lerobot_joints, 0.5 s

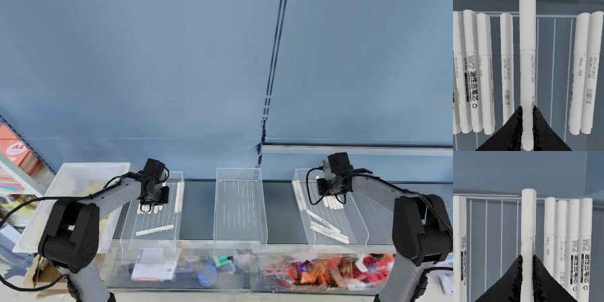R joints 8 114 76 -30 1 4, 448 -346 45, 39 2 -92, 5 -100 0, 12. L joints -14 108 71 -36 -4 -17, 393 313 45, 29 -1 -96, 5 -100 2, 12. Camera -67 38 890, 65 1 -76, 1 -100 -1
{"right_j1.pos": 7.5, "right_j2.pos": 113.8, "right_j3.pos": 76.3, "right_j4.pos": -29.7, "right_j5.pos": 1.4, "right_j6.pos": 3.6, "right_grip.pos": 13, "left_j1.pos": -14.1, "left_j2.pos": 108.0, "left_j3.pos": 70.9, "left_j4.pos": -36.2, "left_j5.pos": -4.1, "left_j6.pos": -17.1, "left_grip.pos": 13}

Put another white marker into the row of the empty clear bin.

{"right_j1.pos": 7.5, "right_j2.pos": 113.8, "right_j3.pos": 76.6, "right_j4.pos": -29.9, "right_j5.pos": 1.4, "right_j6.pos": 3.6, "right_grip.pos": 6, "left_j1.pos": -14.2, "left_j2.pos": 108.3, "left_j3.pos": 70.8, "left_j4.pos": -35.5, "left_j5.pos": -4.5, "left_j6.pos": -17.3, "left_grip.pos": 0}
